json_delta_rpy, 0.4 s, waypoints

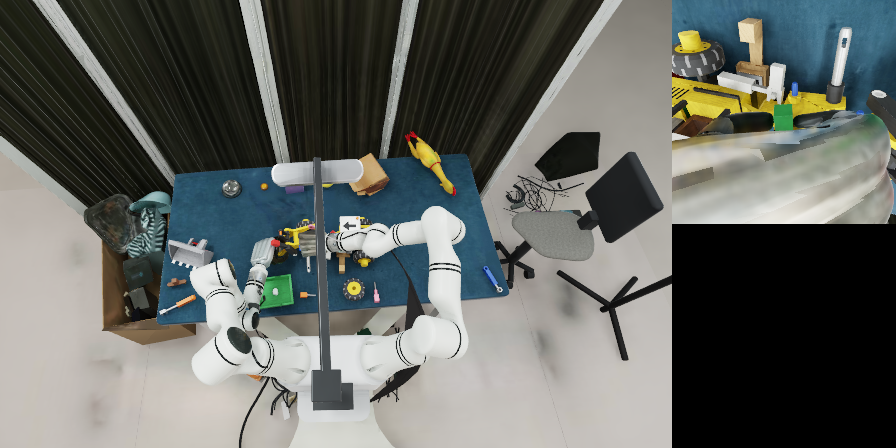R 392 31 126, 26 -25 -93, 3 97 -25, 18, tips -5 92 119, -20 110 146, -18 82 83, -33 77 73, -53 77 67. L 412 149 55, 26 -73 -63, 97 20 16, 8, tips -6 99 128, 14 107 155, 19 77 104, 39 77 99, 54 76 80. Camera -154 7 1356, 45 -3 -89, -6 -100 0

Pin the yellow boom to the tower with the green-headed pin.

{"right": {"position": {"x": -40.1, "y": 0.1, "z": 48.2}, "rotation": {"roll": 0.1, "pitch": 0.0, "yaw": -0.1}, "grip": 0.25, "thumb": {"thumb_x": 0.1, "thumb_y": 0.2, "thumb_z": -0.4}, "index": {"index_x": 0.0, "index_y": -0.2, "index_z": -0.1}}, "left": {"position": {"x": 0.0, "y": 0.1, "z": 0.0}, "rotation": {"roll": -0.1, "pitch": 0.0, "yaw": 0.0}, "grip": 0.00, "thumb": {"thumb_x": 0.0, "thumb_y": 0.0, "thumb_z": 0.1}, "index": {"index_x": 0.0, "index_y": -0.1, "index_z": -0.1}, "ring": {"ring_x": -0.1, "ring_y": 0.0, "ring_z": -0.2}}}
